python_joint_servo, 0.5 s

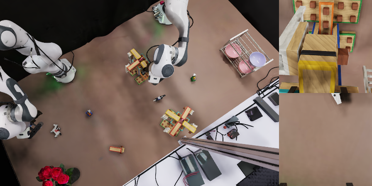R joints 6 -8 -49 -142 -18 118 -48, 253 -812 172, -33 6 -94, 29 -94 -16, 65. L joints -41 32 -5 -80 -19 91 -47, 374 34 253, -50 -4 -86, 11 -99 -2, 49. Camera 724 -233 1329, -19 12 -97, 53 85 0
right.servo_j([0.109, -0.138, -0.854, -2.485, -0.315, 2.067, -0.835])
right.gripper.move(0.065)
left.servo_j([-0.715, 0.552, -0.082, -1.402, -0.336, 1.588, -0.826])
left.gripper.move(0.049)

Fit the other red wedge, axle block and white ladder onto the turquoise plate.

right.servo_j([0.005, 0.253, -0.896, -2.298, -0.171, 2.142, -0.889])
left.servo_j([-0.713, 0.552, -0.084, -1.402, -0.336, 1.588, -0.826])
left.gripper.move(0.048)
